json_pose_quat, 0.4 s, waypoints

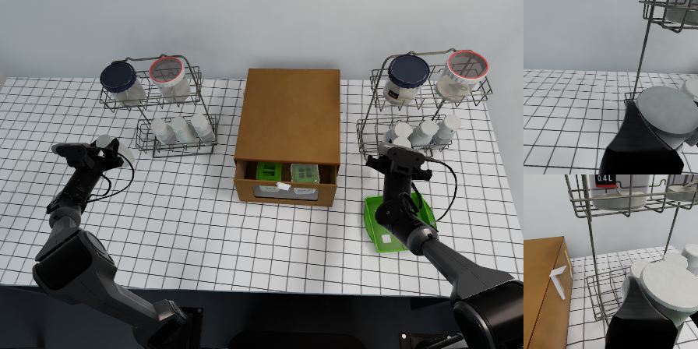R 449 -226 203, 95 -18 -25, -20 -98 -6, 41. L 429 542 197, 96 1 -27, 3 -100 5, 41. Camera 1 7 915, 44 12 -89, 10 -99 -9
{"right": {"position": [0.449, -0.226, 0.203], "rotation": [0.038, 0.784, -0.097, 0.612], "gripper": 0.041}, "left": {"position": [0.429, 0.542, 0.197], "rotation": [0.010, 0.796, 0.026, 0.604], "gripper": 0.041}}

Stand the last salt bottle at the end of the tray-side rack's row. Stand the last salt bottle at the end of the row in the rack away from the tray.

{"right": {"position": [0.476, -0.196, 0.210], "rotation": [0.021, 0.779, -0.067, 0.624], "gripper": 0.000}, "left": {"position": [0.466, 0.523, 0.209], "rotation": [0.042, 0.783, -0.022, 0.620], "gripper": 0.000}}
